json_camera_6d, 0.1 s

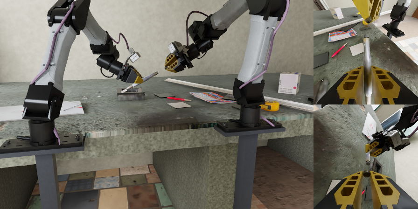R 48 -154 1001, -84 50 20, -41 -84 36, 14. L -68 -102 1028, 89 46 5, -7 23 -97, 15. Camera 265, 0 -97 -24
{"right": {"position": [0.048, -0.154, 1.001], "rotation": [-0.350, -0.225, -0.909, -0.409, -0.837, 0.365], "gripper": 0.014}, "left": {"position": [-0.068, -0.102, 1.028], "rotation": [0.458, -0.857, -0.238, -0.067, 0.233, -0.970], "gripper": 0.015}}

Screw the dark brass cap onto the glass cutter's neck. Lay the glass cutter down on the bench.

{"right": {"position": [0.043, -0.150, 1.004], "rotation": [-0.337, -0.231, -0.913, -0.404, -0.840, 0.362], "gripper": 0.000}, "left": {"position": [-0.062, -0.100, 1.028], "rotation": [0.427, -0.872, -0.240, -0.078, 0.228, -0.970], "gripper": 0.000}}
